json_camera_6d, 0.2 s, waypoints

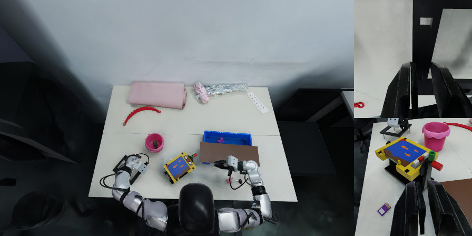R 204 240 944, -92 1 39, 19 -87 46, 10. L -263 270 1096, -21 31 93, -57 73 -38, 18. Camera 1146, -1 -47 -88
{"right": {"position": [0.204, 0.240, 0.944], "rotation": [-0.343, -0.495, -0.798, 0.189, -0.869, 0.458], "gripper": 0.010}, "left": {"position": [-0.263, 0.270, 1.096], "rotation": [0.795, 0.606, -0.022, -0.568, 0.731, -0.377], "gripper": 0.018}}

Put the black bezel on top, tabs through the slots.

{"right": {"position": [0.204, 0.240, 0.945], "rotation": [-0.343, -0.494, -0.799, 0.188, -0.869, 0.457], "gripper": 0.011}, "left": {"position": [-0.263, 0.270, 1.096], "rotation": [0.795, 0.607, -0.022, -0.568, 0.731, -0.378], "gripper": 0.011}}
